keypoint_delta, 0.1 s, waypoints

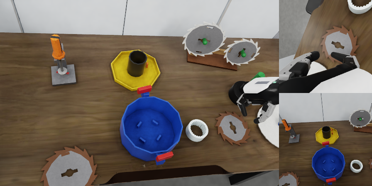R 453 634 337, 3 89 -45, -54 39 74, 26, tips -5 118 183, -5 164 178, -14 122 115, -33 124 111, -52 127 109. L -134 705 53, 46 -2 89, -18 98 12, 27, tips 9 119 180, 8 165 176, 17 124 114, 36 124 110, 55 128 108. Camera 724, 12 84 53, 99 -14 0

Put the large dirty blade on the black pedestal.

R496558487506493491497501499t500500500i500499500m500500500 L553512489438510519422496529t500500500i500499500l500500500
